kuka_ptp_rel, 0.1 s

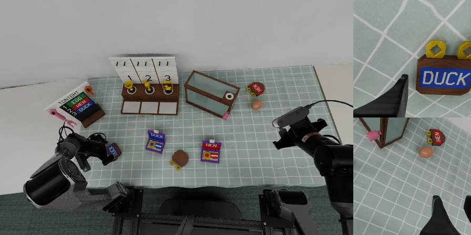R joints 1 45 -45 1 54 -31, 221 -298 249, 61 -1 -79, 40 -86 32, 34. L joints 40 88 -33 -18 41 -77, 192 391 31, 12 -17 -98, 79 62 -1, 88. Camera 0 0 850, 39 10 -91, 2 -100 -9

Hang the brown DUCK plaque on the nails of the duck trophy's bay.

R: GRIP(34.4)
L: PTP_REL {A1 -0.11, A2 0.43, A3 0.35, A4 -0.34, A5 -0.78, A6 0.31}
